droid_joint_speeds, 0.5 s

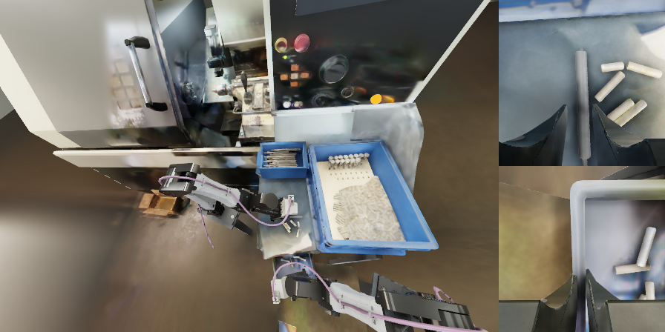R joints 108 116 46 13 -1 -17, -113 -37 -67, -20 52 -83, 83 54 14, 7. L joints -72 85 28 19 -2 -2, 112 69 38, 28 -73 -62, -93 -36 0, 25. Camera -51 -5 805, 37 39 -84, 43 -88 -22

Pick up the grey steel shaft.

[0.00, 0.00, 0.01, 0.00, 0.00, 0.00, 1.00, -0.01, 0.09, -0.05, 0.15, -0.01, 0.00, 0.70]
